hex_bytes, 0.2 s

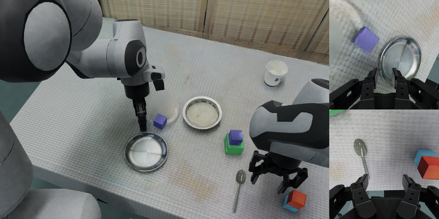R 289 722 227, -13 94 -32, 92 0 -38, 62. L -67 751 436, 9 89 -45, 18 -46 -87, 28. Camera 812, 1 84 55, 100 -1 0

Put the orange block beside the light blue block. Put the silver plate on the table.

7F894F76780A7D1849444800800800800800800AB6
